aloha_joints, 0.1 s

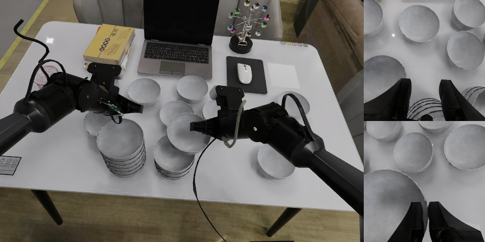R joints 27 85 -61 7 35 21, 320 -102 165, 42 30 -86, 17 -95 -25, 6. L joints -23 96 -71 -1 40 -14, 377 135 167, 50 -21 -84, -23 -97 11, 33. Camera -9 1 691, 56 -5 -83, 2 -100 7
[-0.398, 1.683, -1.248, -0.015, 0.706, -0.236, 0.37, 0.463, 1.483, -1.070, 0.117, 0.616, 0.366, 0.06]

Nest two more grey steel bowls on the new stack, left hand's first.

[-0.202, 1.730, -1.156, -0.054, 0.629, -0.373, 0.38, 0.545, 1.530, -1.068, 0.105, 0.599, 0.343, 0.00]
